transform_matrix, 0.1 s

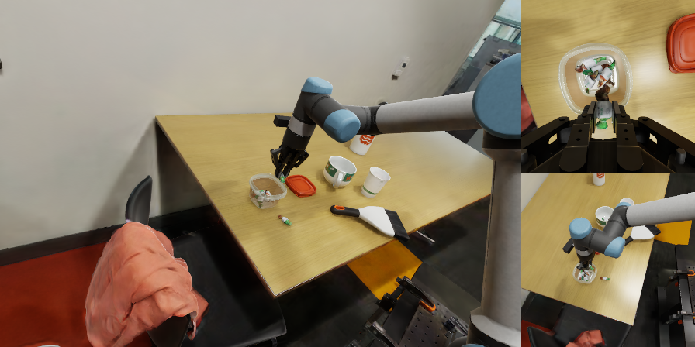R 662 -94 144, 0 0 -100, -41 -91 0, 18. Camera 296 644 661, 42 -71 -56, -71 -64 29
matrix: 0.910 -0.415 0.000 0.662 -0.415 -0.910 0.002 -0.094 -0.001 -0.002 -1.000 0.144; gripper: 0.018

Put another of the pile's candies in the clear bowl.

matrix: 0.910 -0.414 -0.005 0.678 -0.414 -0.910 0.005 -0.086 -0.007 -0.003 -1.000 0.127; gripper: 0.000
